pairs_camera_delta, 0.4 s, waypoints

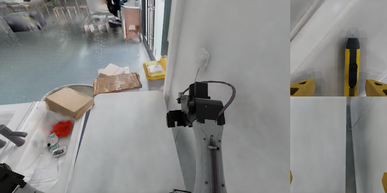R 165 107 588, -2 29 96, 100 -4 4, 94. L -733 410 675, -17 57 80, 65 -55 53, 50. Camera 815, -1 -71 -71

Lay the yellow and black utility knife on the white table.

L: position x=+13 y=+10 z=+13 rotation rx=-1.9 ry=+2.0 rz=-1.2 grip=-6
